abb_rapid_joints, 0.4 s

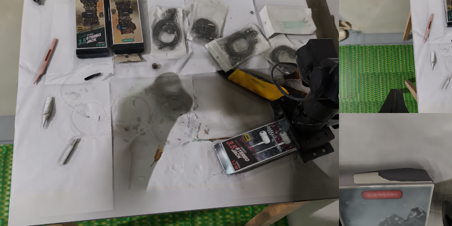R joints 3 95 49 -47 0 73, 246 -300 16, -5 -1 -100, -94 -34 4, 90. L joints 14 77 98 -84 5 11, 274 359 317, 47 1 -89, 3 -100 0, 0. Camera 5 -2 713, 39 -6 -92, -3 -100 5
T_ROB_R: MoveAbsJ [2.5,95.1,49.1,-46.6,0.1,72.8], vmax, fine, tool0;
T_ROB_R: g_MoveTo 89.7;
T_ROB_L: MoveAbsJ [13.5,76.8,98.0,-83.9,5.5,10.5], vmax, fine, tool0;
T_ROB_L: g_MoveTo 0.0;

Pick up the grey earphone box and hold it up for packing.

T_ROB_R: MoveAbsJ [2.6,95.3,49.1,-44.5,-0.2,72.9], vmax, fine, tool0;
T_ROB_R: g_MoveTo 89.6;
